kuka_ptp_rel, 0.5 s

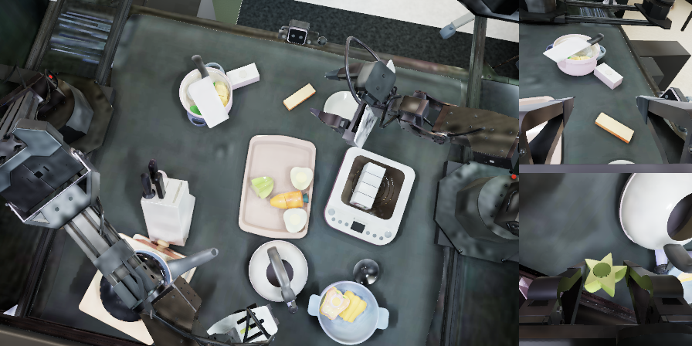R joints -37 44 -36 11 70 11, 318 23 84, -1 26 -97, -65 74 21, 40. L joints -18 -12 52 -5 -14 -6, -123 71 153, -26 -85 -45, -97 21 15, 61. Camera 160 13 759, -18 -4 -98, -22 98 0

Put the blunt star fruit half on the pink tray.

R: GRIP(17.7)
